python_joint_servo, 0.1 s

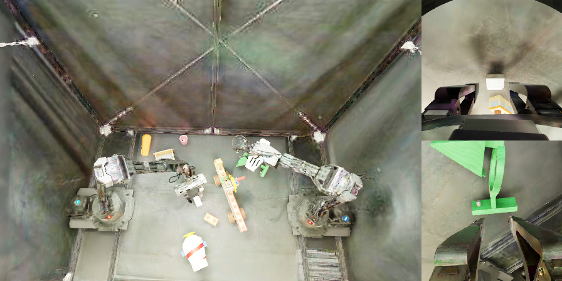R joints -35 1 20 -14 73 2, 227 -224 132, 16 -20 -97, 83 -50 24, 27. L joints 24 18 24 -39 52 -70, 55 74 33, -44 -24 -87, 49 -87 -1, 40. Camera -219 11 1244, 44 0 -90, 3 -100 2
right.servo_j([-0.611, 0.013, 0.342, -0.247, 1.278, 0.029])
right.gripper.move(0.027)
left.servo_j([0.423, 0.321, 0.413, -0.682, 0.912, -1.221])
left.gripper.move(0.040)

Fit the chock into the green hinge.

right.servo_j([-0.570, -0.010, 0.261, -0.255, 1.369, 0.069])
right.gripper.move(0.029)
left.servo_j([0.438, 0.269, 0.398, -0.654, 0.949, -1.231])
left.gripper.move(0.041)
